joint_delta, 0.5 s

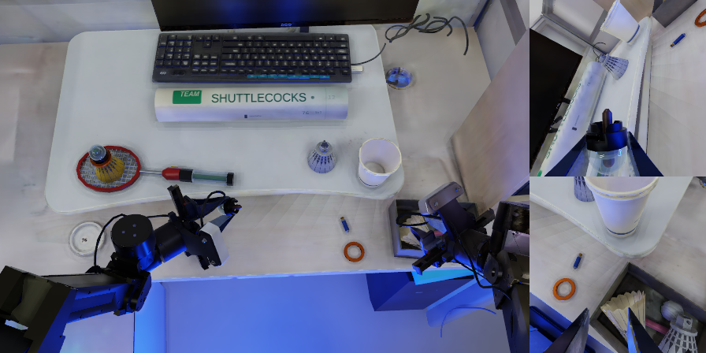R joints -17 61 36 -28 -34 -36, 283 -282 118, 60 38 -70, 51 -86 -3, 32. L joints -20 98 26 62 35 62, 340 64 107, 54 -82 -16, -57 -23 -79, 33. Camera 14 5 909, 43 -2 -90, -5 -100 -1

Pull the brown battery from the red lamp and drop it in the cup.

R814570485725486657488 L500500500500500500467
